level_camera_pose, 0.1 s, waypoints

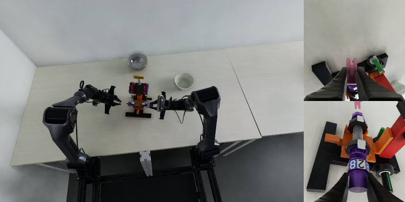R -10 941 473, -84 49 23, 9 -29 95, 22. L -216 920 486, 50 84 21, 21 -35 91, 12. Camera 998, -1 88 47, 100 1 0
R498735368416549523509471595022 L446730371550584521521465591012

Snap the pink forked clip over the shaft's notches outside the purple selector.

R497735368415548523509471595000 L450725373566575496511495599000
